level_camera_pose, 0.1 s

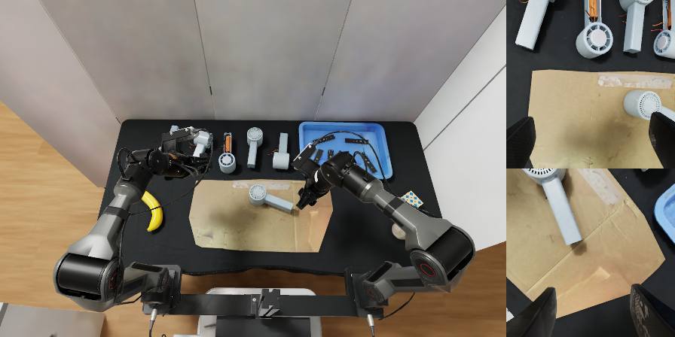R 165 825 352, -11 98 15, 66 -4 75, 53. L -170 791 412, 32 87 38, 94 -35 2, 86. Camera 1013, 0 89 46, 100 0 0
R541706338489598515566496575053 L458698353532587538594465502086

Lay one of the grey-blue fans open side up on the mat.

R534710341490599511559497581052 L458698353532587538594465502085
